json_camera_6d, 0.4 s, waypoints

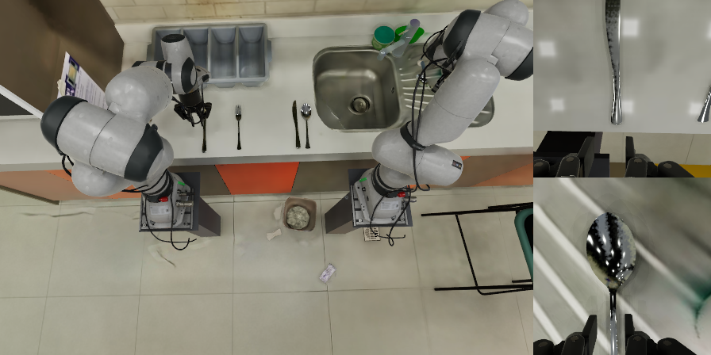R 741 -394 1371, 1 27 96, 65 -73 20, 29. L -266 -211 1211, 3 57 82, 100 -4 0, 32. Camera 1241, -1 -26 -96
{"right": {"position": [0.741, -0.394, 1.371], "rotation": [-0.756, -0.630, 0.179, 0.654, -0.730, 0.196], "gripper": 0.029}, "left": {"position": [-0.266, -0.211, 1.211], "rotation": [-0.034, -0.821, 0.570, 0.999, -0.042, -0.002], "gripper": 0.032}}

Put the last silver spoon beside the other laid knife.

{"right": {"position": [0.741, -0.390, 1.389], "rotation": [-0.756, -0.630, 0.178, 0.654, -0.730, 0.196], "gripper": 0.029}, "left": {"position": [-0.266, -0.210, 1.211], "rotation": [-0.034, -0.820, 0.571, 0.999, -0.043, -0.002], "gripper": 0.032}}
